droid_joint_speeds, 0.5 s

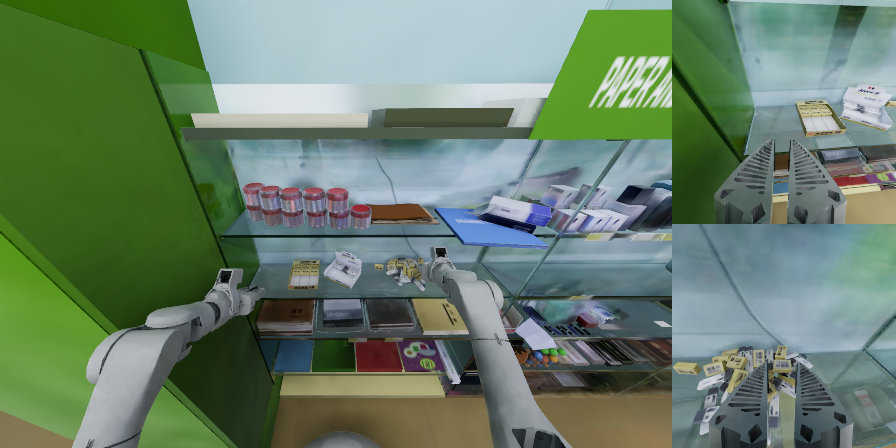R joints -49 -5 8 -114 -2 -59 -1, 672 -368 71, 82 -20 -54, -16 -98 12, 50. L joints 71 11 -16 -144 -9 70 -15, 527 300 98, 80 -8 -59, -10 -99 0, 25. Base. Camera 59 25 638, 87 0 -50, -1 -100 0

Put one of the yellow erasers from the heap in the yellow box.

[0.25, -0.02, -0.02, 0.21, -0.01, -0.24, -0.01, 0.57, 0.00, 0.00, 0.00, 0.00, 0.00, 0.00, 0.00, 0.80, 0.000, 0.000, 0.000]
